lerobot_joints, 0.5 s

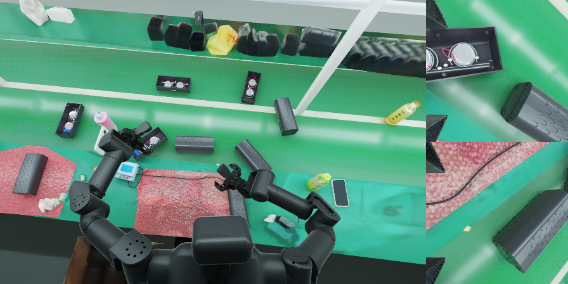R joints 142 -138 -119 -122 -65 60 -28, 414 -20 87, 46 40 -79, 77 -62 14, 108. L joints -57 56 -61 -74 17 37 -54, 560 394 106, 28 -27 -92, -82 -56 -9, 108. Camera 79 12 1280, 39 2 -92, 5 -100 0
{"right_j1.pos": 141.7, "right_j2.pos": -138.2, "right_j3.pos": -119.4, "right_j4.pos": -121.5, "right_j5.pos": -64.7, "right_j6.pos": 59.6, "right_j7.pos": -27.8, "right_grip.pos": 100, "left_j1.pos": -57.1, "left_j2.pos": 56.2, "left_j3.pos": -61.0, "left_j4.pos": -74.0, "left_j5.pos": 17.1, "left_j6.pos": 36.7, "left_j7.pos": -54.3, "left_grip.pos": 100}

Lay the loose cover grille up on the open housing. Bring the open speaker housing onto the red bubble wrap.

{"right_j1.pos": 160.2, "right_j2.pos": -131.0, "right_j3.pos": -124.4, "right_j4.pos": -133.9, "right_j5.pos": -70.7, "right_j6.pos": 48.6, "right_j7.pos": -49.1, "right_grip.pos": 100, "left_j1.pos": -57.0, "left_j2.pos": 57.7, "left_j3.pos": -58.7, "left_j4.pos": -71.7, "left_j5.pos": 19.6, "left_j6.pos": 40.9, "left_j7.pos": -52.8, "left_grip.pos": 100}
